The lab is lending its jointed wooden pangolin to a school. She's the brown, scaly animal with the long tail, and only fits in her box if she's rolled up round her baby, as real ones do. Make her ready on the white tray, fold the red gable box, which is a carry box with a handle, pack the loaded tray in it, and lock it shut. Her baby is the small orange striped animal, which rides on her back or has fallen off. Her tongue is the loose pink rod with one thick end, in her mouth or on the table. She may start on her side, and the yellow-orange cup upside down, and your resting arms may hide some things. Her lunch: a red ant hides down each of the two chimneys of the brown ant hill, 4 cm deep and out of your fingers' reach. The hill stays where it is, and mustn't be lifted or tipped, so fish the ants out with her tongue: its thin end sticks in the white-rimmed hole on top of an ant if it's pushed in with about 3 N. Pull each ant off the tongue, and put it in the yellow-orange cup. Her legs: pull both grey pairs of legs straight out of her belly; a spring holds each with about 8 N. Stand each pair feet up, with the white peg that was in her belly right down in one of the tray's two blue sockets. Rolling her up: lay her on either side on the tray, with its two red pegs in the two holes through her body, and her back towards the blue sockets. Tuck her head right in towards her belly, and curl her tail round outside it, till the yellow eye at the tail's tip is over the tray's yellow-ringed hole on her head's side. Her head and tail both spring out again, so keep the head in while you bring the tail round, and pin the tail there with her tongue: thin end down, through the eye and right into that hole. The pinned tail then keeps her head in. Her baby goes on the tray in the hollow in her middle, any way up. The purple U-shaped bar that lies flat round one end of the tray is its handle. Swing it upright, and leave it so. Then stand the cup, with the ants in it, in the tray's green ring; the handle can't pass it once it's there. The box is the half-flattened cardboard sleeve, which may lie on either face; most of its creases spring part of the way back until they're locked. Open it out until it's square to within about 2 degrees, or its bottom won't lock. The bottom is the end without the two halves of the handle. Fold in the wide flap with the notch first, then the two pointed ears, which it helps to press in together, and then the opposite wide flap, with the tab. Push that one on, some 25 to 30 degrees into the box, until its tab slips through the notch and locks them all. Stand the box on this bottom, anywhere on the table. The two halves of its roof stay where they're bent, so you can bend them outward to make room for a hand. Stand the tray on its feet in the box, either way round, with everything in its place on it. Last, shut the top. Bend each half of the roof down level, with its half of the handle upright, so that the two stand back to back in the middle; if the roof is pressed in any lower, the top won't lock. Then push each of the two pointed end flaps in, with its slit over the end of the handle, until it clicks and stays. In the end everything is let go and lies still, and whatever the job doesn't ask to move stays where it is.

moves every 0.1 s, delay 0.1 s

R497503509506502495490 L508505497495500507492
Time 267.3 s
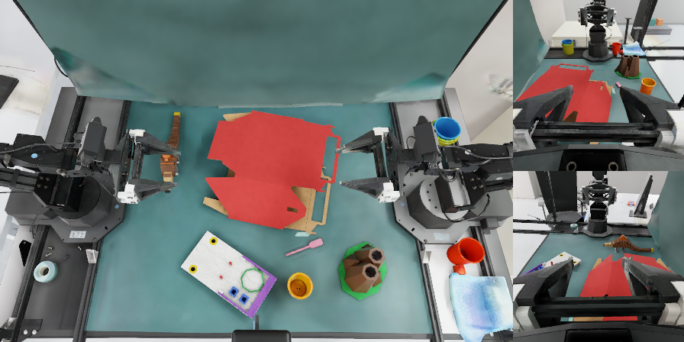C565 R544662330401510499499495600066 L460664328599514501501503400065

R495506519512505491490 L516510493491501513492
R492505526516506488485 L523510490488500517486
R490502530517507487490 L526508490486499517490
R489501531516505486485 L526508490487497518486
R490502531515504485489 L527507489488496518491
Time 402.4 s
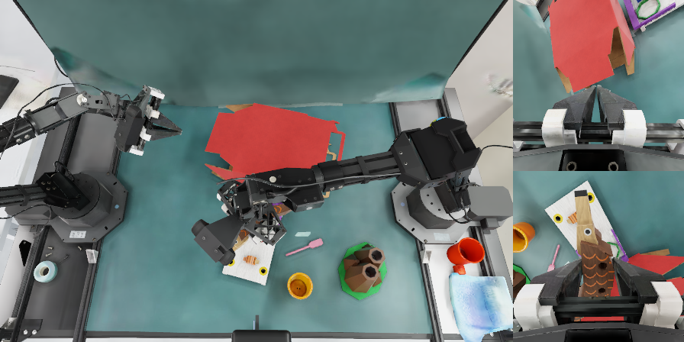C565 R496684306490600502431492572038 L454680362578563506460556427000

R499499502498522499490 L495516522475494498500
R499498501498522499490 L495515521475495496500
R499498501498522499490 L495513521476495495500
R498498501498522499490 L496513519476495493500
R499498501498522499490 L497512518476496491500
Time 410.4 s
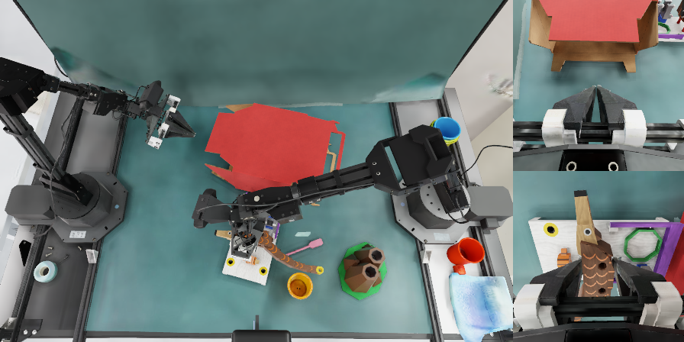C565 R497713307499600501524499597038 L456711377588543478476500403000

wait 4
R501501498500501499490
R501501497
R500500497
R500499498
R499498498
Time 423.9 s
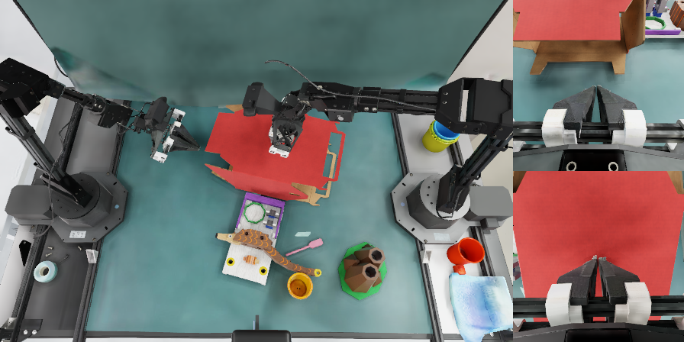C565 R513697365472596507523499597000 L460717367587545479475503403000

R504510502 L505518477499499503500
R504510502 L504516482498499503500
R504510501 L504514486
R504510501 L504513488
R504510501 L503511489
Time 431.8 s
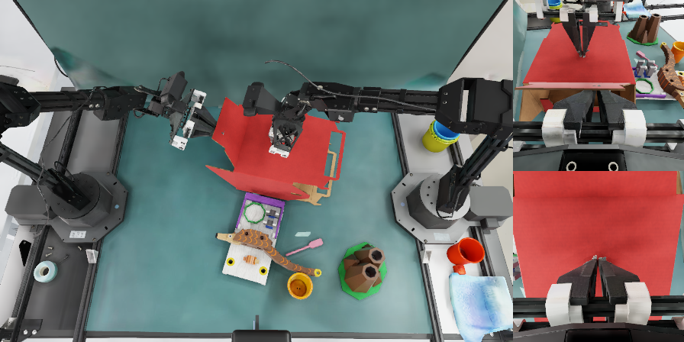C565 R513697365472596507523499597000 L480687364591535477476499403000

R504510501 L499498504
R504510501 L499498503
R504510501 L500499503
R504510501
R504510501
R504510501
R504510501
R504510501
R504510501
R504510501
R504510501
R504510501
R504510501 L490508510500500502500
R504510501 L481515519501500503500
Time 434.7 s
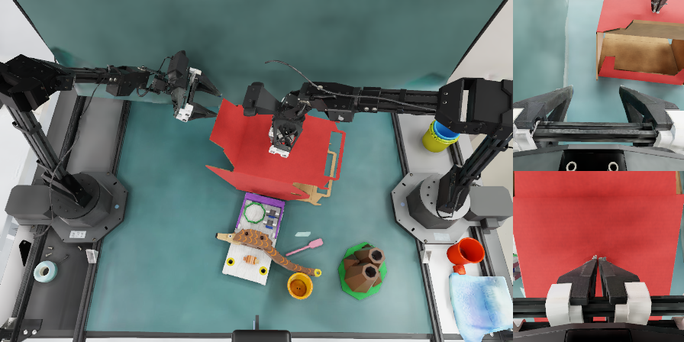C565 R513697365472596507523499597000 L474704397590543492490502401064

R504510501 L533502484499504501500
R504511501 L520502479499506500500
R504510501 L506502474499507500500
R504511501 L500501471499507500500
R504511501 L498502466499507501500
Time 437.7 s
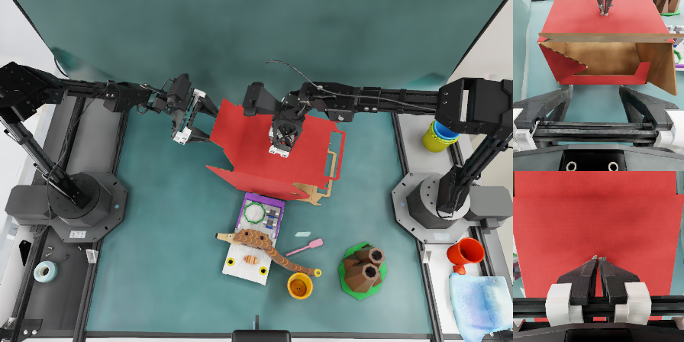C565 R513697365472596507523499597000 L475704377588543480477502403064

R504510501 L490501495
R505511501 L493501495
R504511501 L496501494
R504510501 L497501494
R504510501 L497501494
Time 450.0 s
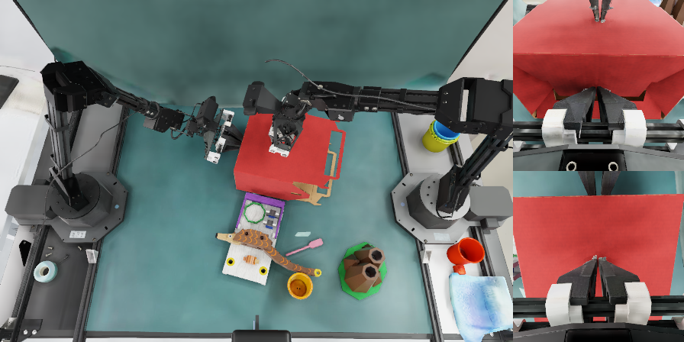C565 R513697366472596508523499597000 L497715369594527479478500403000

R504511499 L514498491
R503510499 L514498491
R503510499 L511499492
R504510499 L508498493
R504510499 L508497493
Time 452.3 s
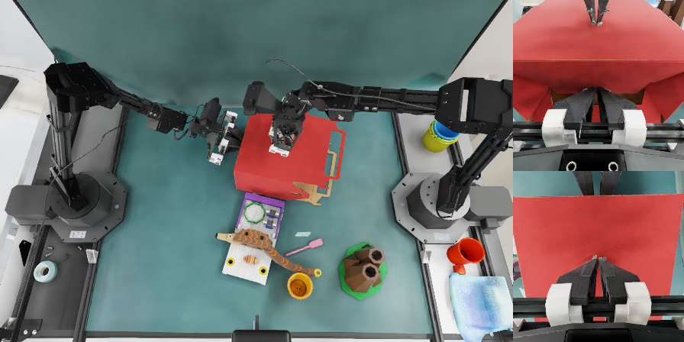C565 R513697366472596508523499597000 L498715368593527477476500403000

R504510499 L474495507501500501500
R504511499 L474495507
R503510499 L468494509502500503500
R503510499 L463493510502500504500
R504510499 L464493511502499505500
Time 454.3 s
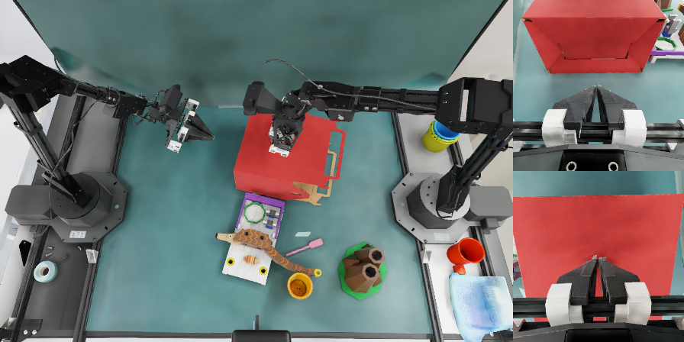C565 R513697366472596508523499597000 L470711375589538477475501403000

R504510499 L497499501
R504511499 L497500501
R503510499 L497500501
R504511499 L497500501
R504510499 L497500501
R504510499 L497500501
R503510499 L497500501
R503510499 L498500501
R504511499
R504510499
R504511499
R504495499 L492483490494503504500
R503479499 L485467481487506507500
R505466498500501499500 L481455475487509511500
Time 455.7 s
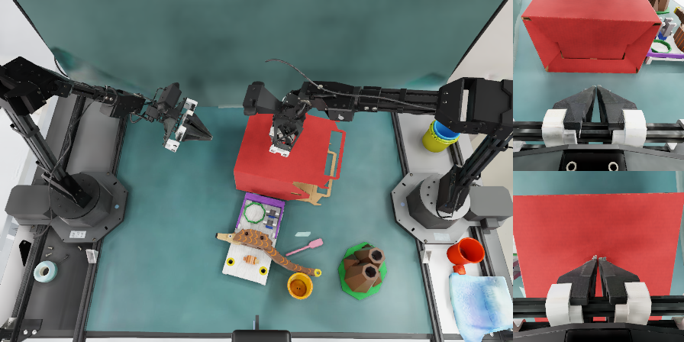C565 R514696365474596507523499597000 L468708373588540474474494404000

R503456499501502502500 L479452474490511515500
R505461499500509506500 L482456476496511517500
R505469499499514508500 L486462478500510517500
R504478499499513507500 L492473483502508512500
R509484497498514506500 L495477480502508514514
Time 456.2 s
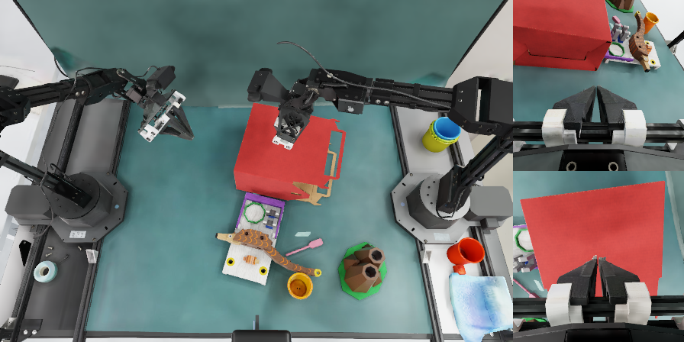C565 R517686365474596507534502594000 L459690362573554458468473409000

R512486496497517507500 L496478477502509517506
R515486496497520508500 L498478472504510519505
R515486496496521509500 L500480470505511519500
R516487496496520509500 L503484470506511519505
R516487496496520509500 L504486469507511519505
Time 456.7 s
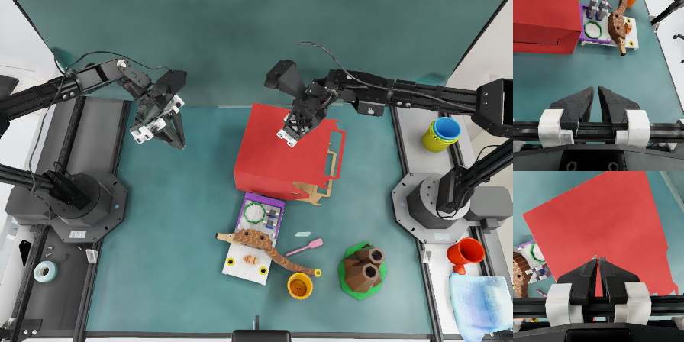C565 R523683363468594510559512580000 L456682350549573452467464412006

R516487497495520509500 L505487469509510518507
R515488497495520509500 L505487468511510518505
R515489497495520509500 L506486468513509516507
R516491497494520509500 L507486467515508515505
R517491496494519509514 L507486466517506514508
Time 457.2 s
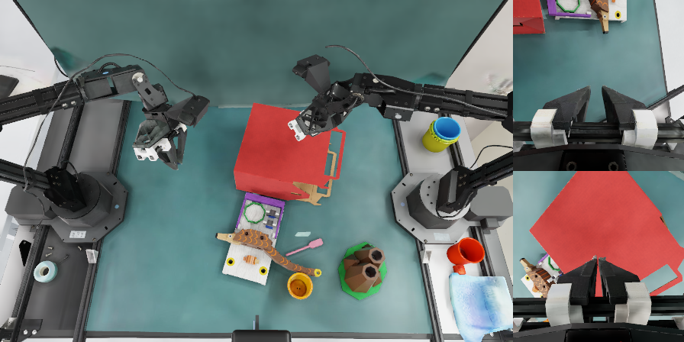C565 R530680360460591513579527555000 L455678336518589458468465412016

R518492496494519510506 L508486466519506512505
R523494495495518511511 L508486465520504510508
R526494494495517513507 L509487463521503508505
R528496494495517514517 L510487463523501504508
R528497493495516514512 L510486462523500501506
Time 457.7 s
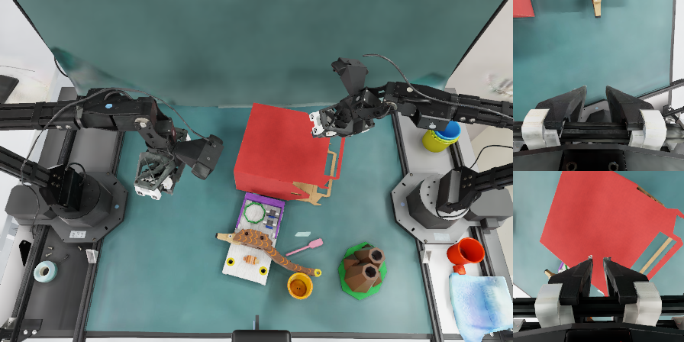C565 R539678357450585517585545527015 L456672320499599485471486406027

R528499493495515514518 L509491475516500499500
R527500493494515515512 L509495488508501498500
R526500494494515516517 L509497499503500498500
R526501495494514516512 L509498500
R525501495494513516516 L508499499
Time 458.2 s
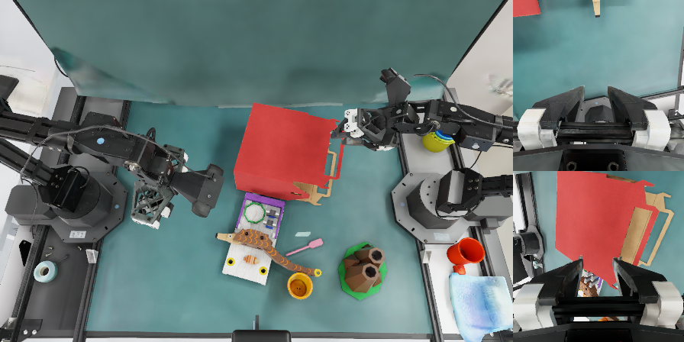C565 R551677353435573523575566501042 L456670312498600502471501404031

R524502495494513516511 L508499498
R521507495494512516516 L509498499
R519512496494510516511 L509499499
R510525498499506515506 L508499498
R503535501503503515500 L508498498
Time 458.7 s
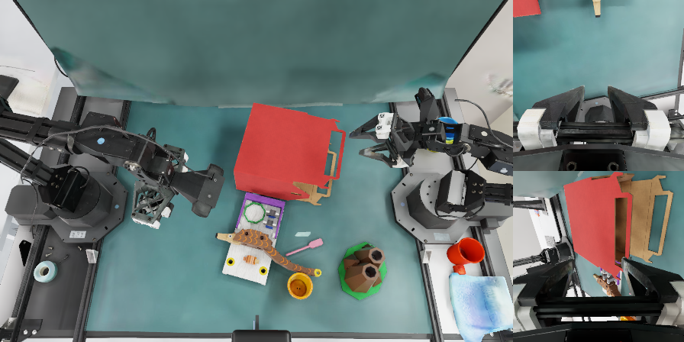C565 R561679350422556529553583481064 L456670312498600502471501404031

R498536501506500513500 L508499499
R492535504505500510500 L508499499
R485535506504500509500 L508498499
R477530507503499504500 L508498499
R472522506503496501500 L508498499
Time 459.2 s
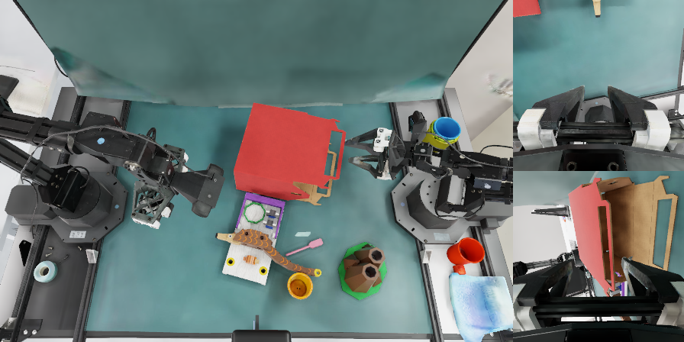C565 R558693353415538535534592483065 L456670312498600502471501404031

R472518506502496498500 L508499499
R475513507 L508499499
R477507508 L506499498
R484503506 L504499499
R487503505 L502500499
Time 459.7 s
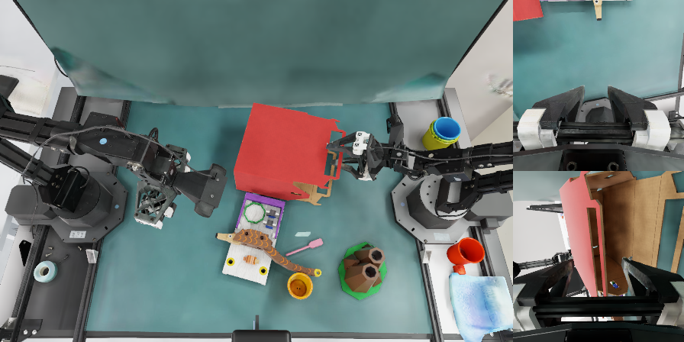C565 R549700355414538533535592484065 L458669312499600502471502404031

R488504504 L502500499
R487503505 L502500499
R488503504
R488502504
R489502504
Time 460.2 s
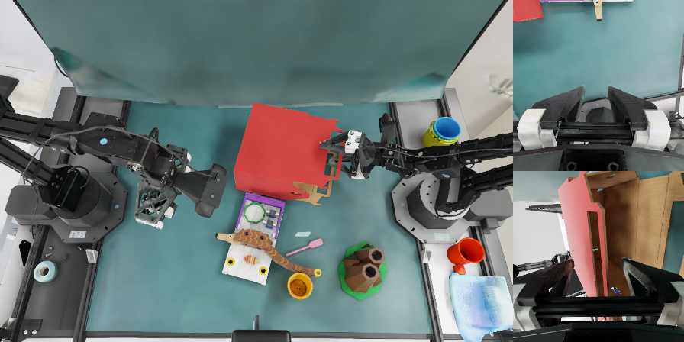C565 R545701356414538533535592484065 L458669312499600502471502404031

R489502503
R492502502
R494501501
R495500501
R495500500
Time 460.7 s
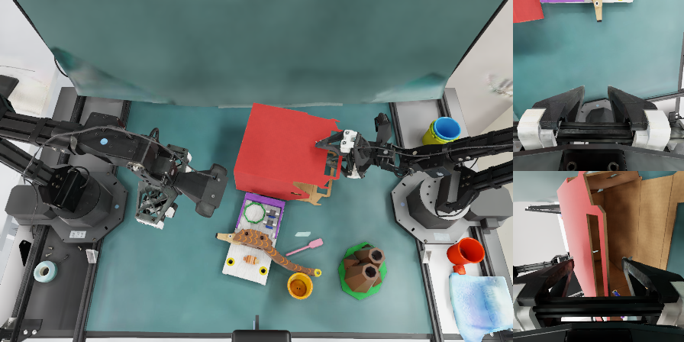C565 R543702357414538533535592484065 L458669312499600502471502404031

R496499501
R496499500
R496500500
R496499500
R496499500
R496499500
R496499500
R496499500
R497500500
hold
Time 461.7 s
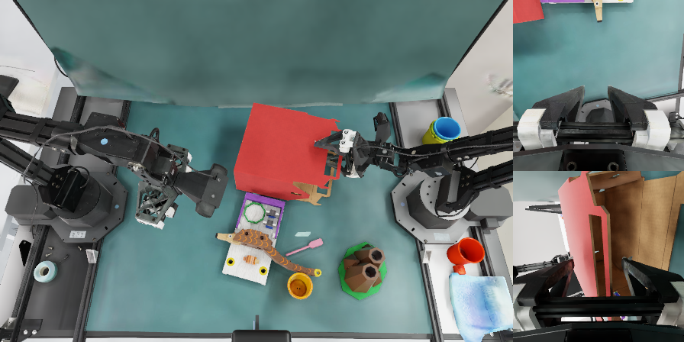C565 R542702357414538533535592485065 L458669312499600502471502404031

hold
hold
hold
R500501499500500500469
R499500500500500500469
R494491502500500499477
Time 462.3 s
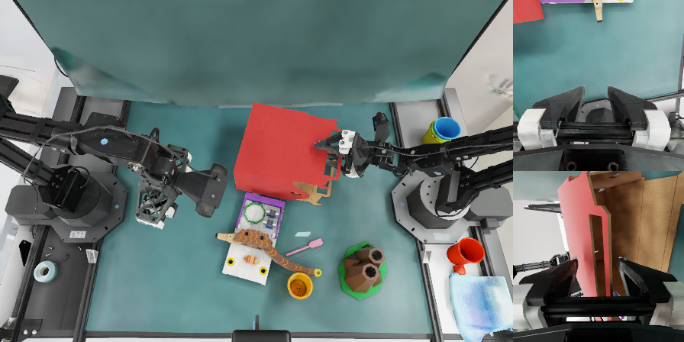C565 R542702357414538533535592486046 L458669312499600502471502404031

R489482502499499498492
R484475503499499498493
R483472502499499498500
R480471502498499497494
R478470502498498497495
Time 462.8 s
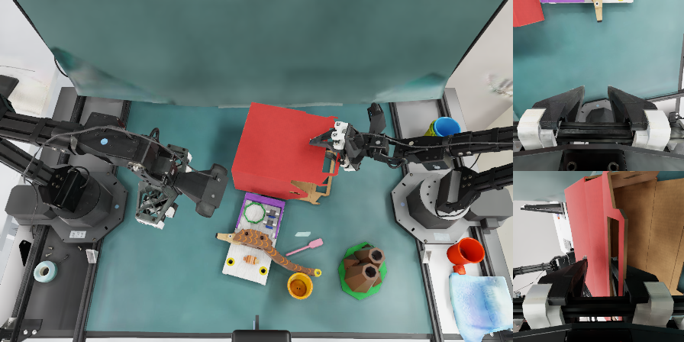C565 R537695359416543532540590485026 L458669312499600502471502404031

R476469503498498497493
R475469504499498497495
R473470504499498497500
R472474504499498497500
R471476504498498497500
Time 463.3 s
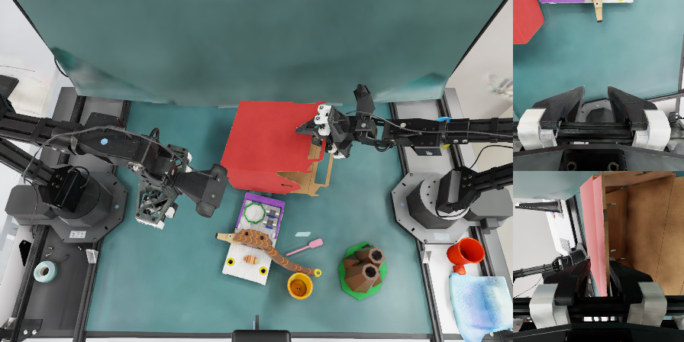C565 R527684362418549530546587484019 L458669312499600502471502404031

R470477504498498496500
R469479504497498496500
R468479504497499497500
R467481504498499497500
R467482504498498497500
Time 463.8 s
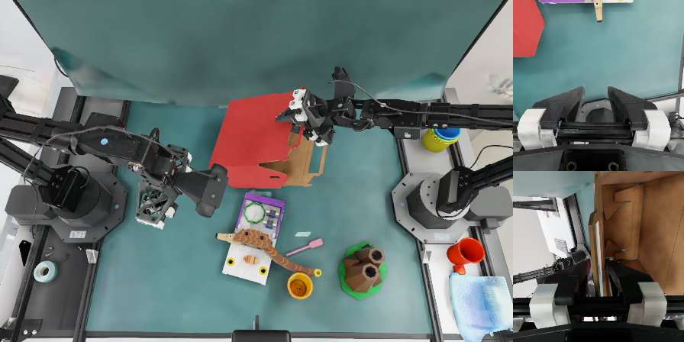C565 R514676365422556527553583482019 L458669312499600502471502404031

R468483504499498497500
R469484504499499497500
R469486503499499498508
R470487503498499498508
R470488503498499498509
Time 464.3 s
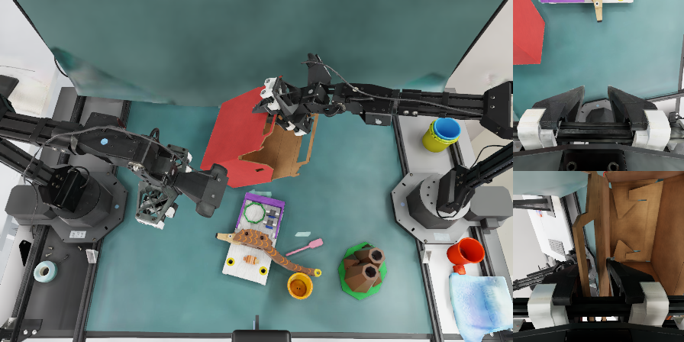C565 R501672368425561525558579481023 L458669312499600502471502404031

R472489502499498498505
R473490502499498498508
R474491501499499498506
R476492501499499498508
R477491501499499499505
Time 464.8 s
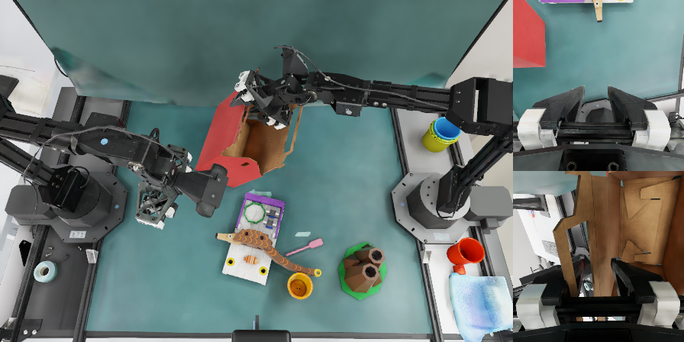C565 R489672371429566523563575480036 L458669312499600502471502404031

R477492500499499499508
R478491501499499499506
R479492499499499500507
R481491499500499500505
R482491499500499500506
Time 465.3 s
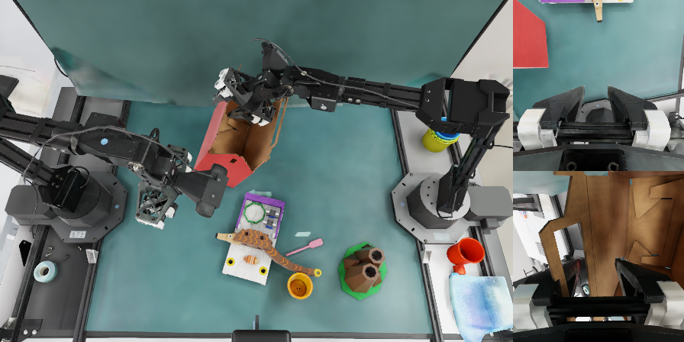C565 R480674373432570522567571479047 L458669312499600502471502404031

R484491498
R484491498500499500506
R484491499499500500500
R484491498499500500506
R485491499
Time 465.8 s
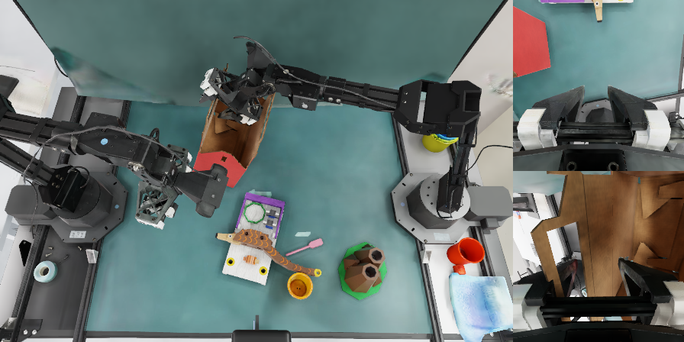C565 R473676375435573521570568479056 L458669312499600502471502404031

R486490498500499501500
R487490498500499501500
R488489498
R489490497500499500500
R488489497
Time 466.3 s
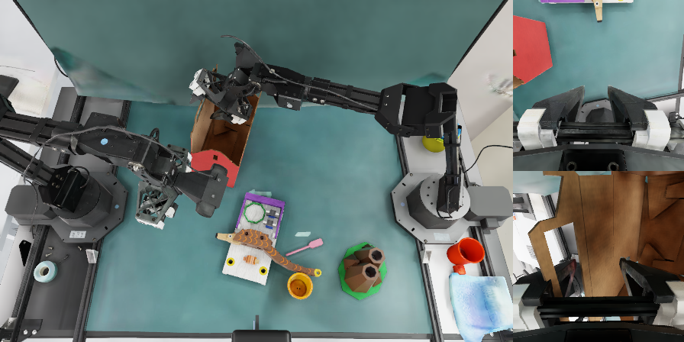C565 R467679376437575520572566478059 L458669312499600502471502404031

R489489497
R492486497
R493486496500499502505
R492485496500499501505
R493486496
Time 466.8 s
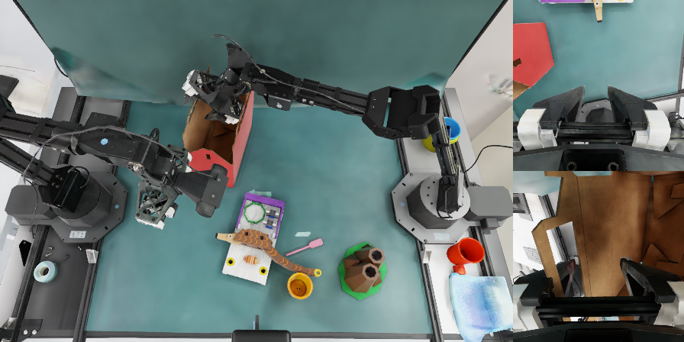C565 R463681377438576519573565478062 L458669312499600502471502404031

R493487496
R492486496
R492487495500500502500
R495486495
R497484495
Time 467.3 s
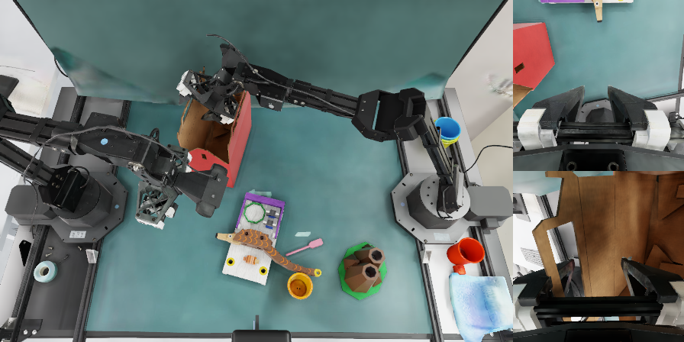C565 R461682378440577519574563477063 L458669312499600502471502404031

R498482494
R499481495
R499481495501500503500
R499482495
R499481494
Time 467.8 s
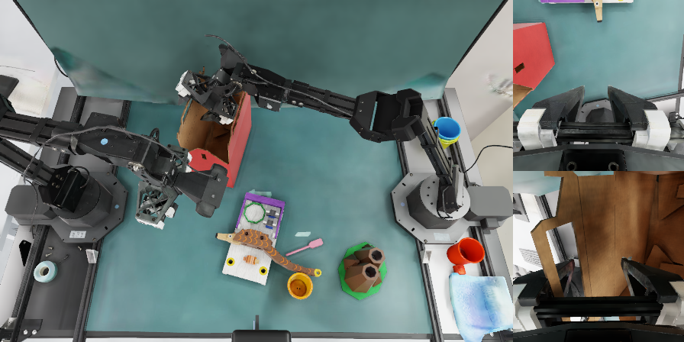C565 R460683378440578519574563478063 L458669312499600502471502404031

R499482494
R500481495500500503500
R499482495
R499482495500500503500
R499481495500500503500
R500482495500500503500
R500481495500500503500
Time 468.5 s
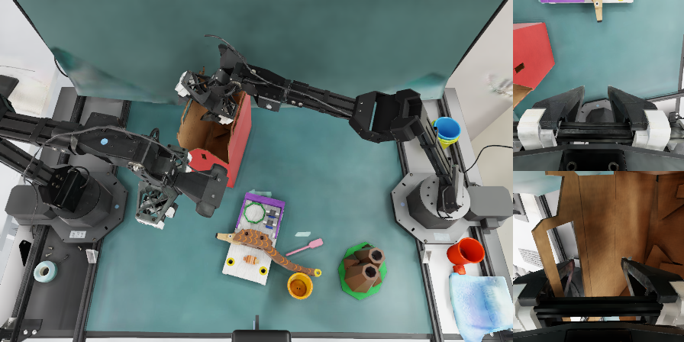C565 R460682378440578519575563478063 L458669312499600502471502404031

R500482495500500503500
R503475494500500504500
R506466494500500504500
R511459492500499503500
R516450494501500504500
R518441494502500505500
R520441495501500505500
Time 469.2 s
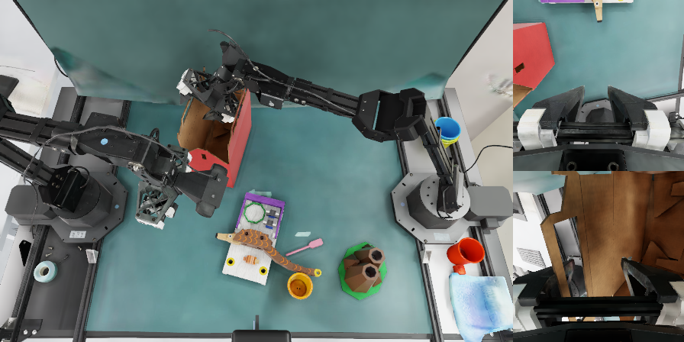C565 R463679377441579518576561477063 L458669312499600502471502404031

R522442494501500504500
R524441495501500504500
R528439494501500504500
R530438493501500504500
R523449495501501504500
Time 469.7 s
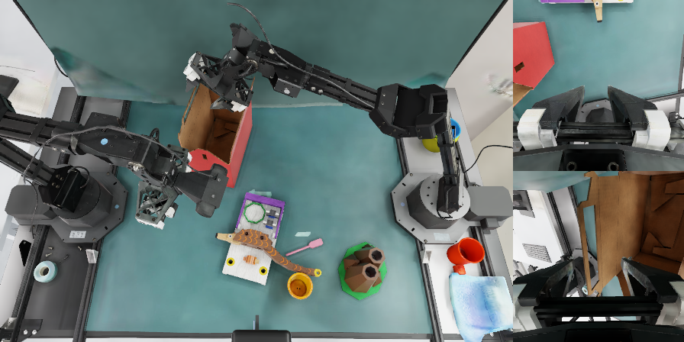C565 R470664375441579518575562478063 L458669312499600502471502404031

R530459494501501504500
R538466492501501504500
R544465490501501504500
R546468490501501504500
R548474491501501504500
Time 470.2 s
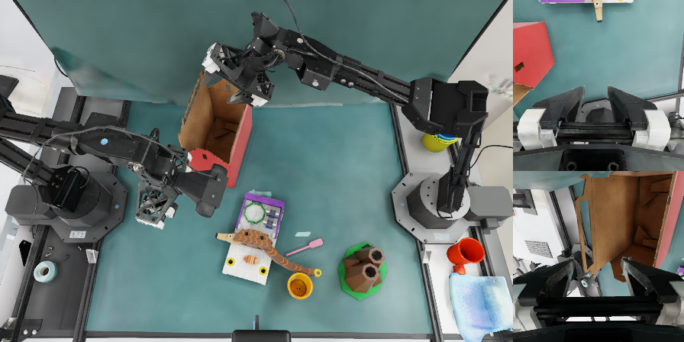C565 R481655371440578518575562478063 L458669312499600502471502404031

R549477490500501504500
R536480493500501504500
R527484496505497504500 L513502505
R523490496509493504500 L527506510
R523491496510491504500 L536508514
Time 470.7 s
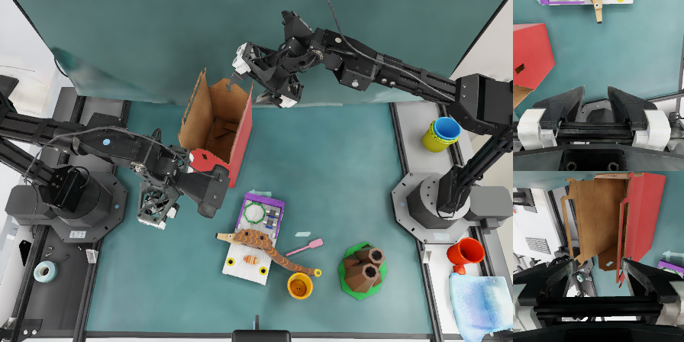C565 R495653368439577518575564482063 L460670312499600502470502405031

R524491497511491504500 L539509517
R524492498511492504500 L540509517
R523492498511492505500 L539508516
R523493497512492505495 L539508516
R523494498512492504495 L540509516
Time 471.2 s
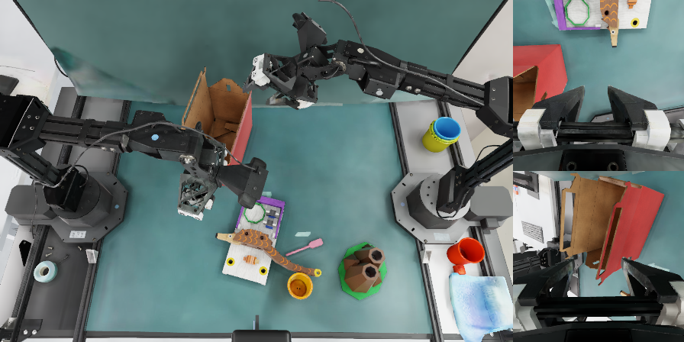C565 R503654367434572521574567505062 L476674318498600502470502405031

R522495497512493504500 L539509517
R522495498512493504500 L536513517
R522495497513492505500 L534517518
R522495498512493505500 L531519517
R522497498512494504495 L525525516
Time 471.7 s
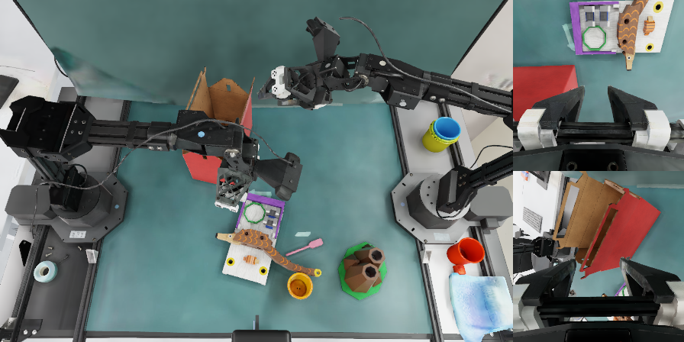C565 R510655366428565524569567528059 L492681324498600502470502405031

R521498498512494504495 L521529516
R521497497513493504500 L517531515
R522498498514493504500 L513534515
R524499498515493504500 L510537513
R520499498512495504500 L505531511
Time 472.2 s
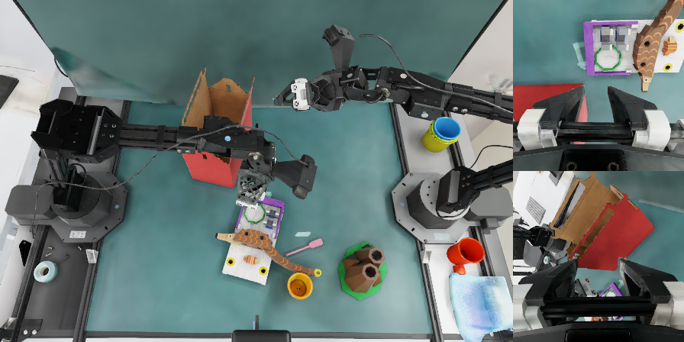C565 R517656365422557527562561550054 L501695329499600502470502405031

R520500497513495504495 L501526508
R523502497516494504495 L499524505
R526502497519493504494 L498525504
R527503497520493505500 L497526504
R527503497520494505500 L496526504
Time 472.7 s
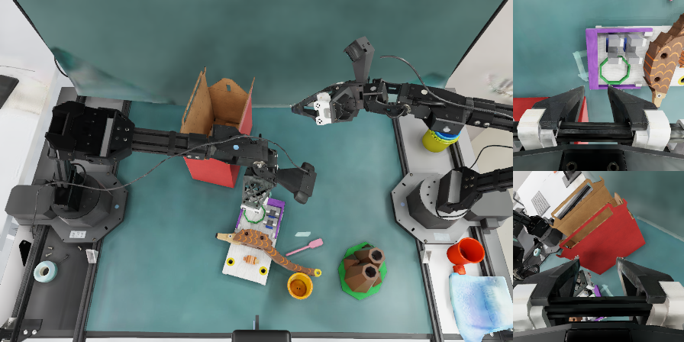C565 R526658364417546530552548571048 L502707331499600502470502405031

R527504497520495505500 L497525504
R526504497520495504495 L497517504
R526505497520496504495 L497508504
R517504498512498503500 L497501504
R516504499510499503500 L497500504
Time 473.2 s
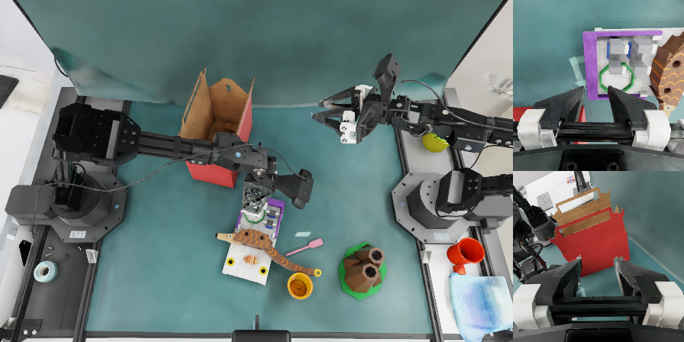C565 R536659362411531534542525587043 L502714331499600502470502405031

R516505499511499502500 L497500504
R516504499512499502500 L497500504
R511504499507499501500 L497500504
R510504500506500501500 L497500504
R510505500506500501500 L497500504
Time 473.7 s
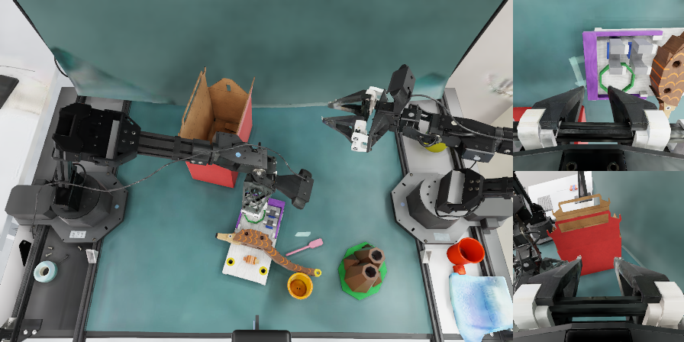C565 R541660361410523536539512591042 L502714331499600502470502405031

R510504501507500502500 L497500504
R510504500507500502500 L497499504
R510505500507500501500 L498500504
R509505500505500501500 L497500504
R506504500 L498499503
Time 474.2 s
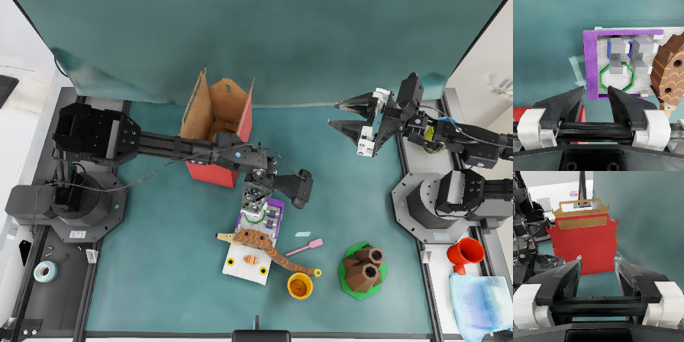C565 R544660361409517537538501592042 L501714331499600502470502405031

R504504501 L499499502
R502503501 L499499502
R502503502 L499499502
R502503501 L499498502
R502503501 L499499502
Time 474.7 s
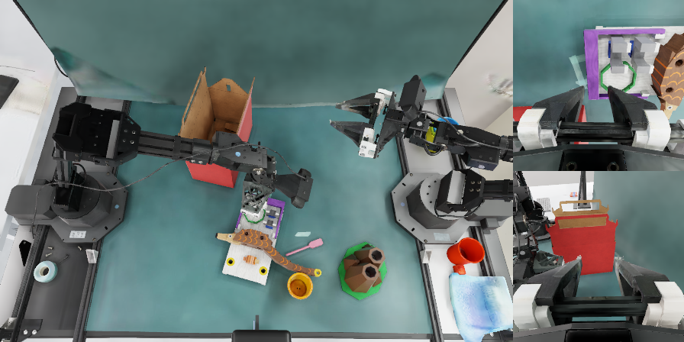C565 R545661361409516537538499593042 L501715331499600502470502405031

R502503501 L499498501
R502503501 L499498502
R502503501 L499498502
R502503501 L499498501
R502504501 L500498502
R501503501 L500498501
L500497501
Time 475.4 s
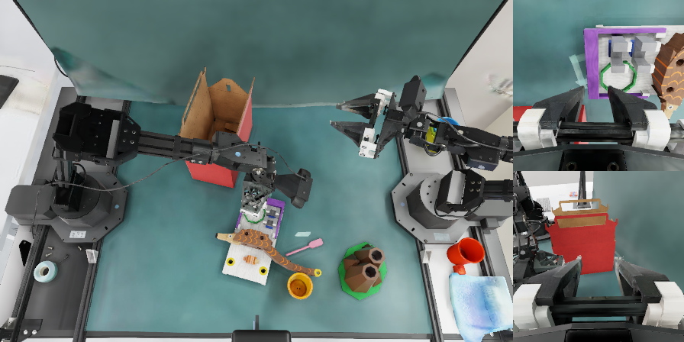C565 R545661361409516537538500593042 L501715331499600502470502405031

L500497501
L500497500
L500497501
L500497500
L499501502
L498504503500498499500
L497505504500497499500
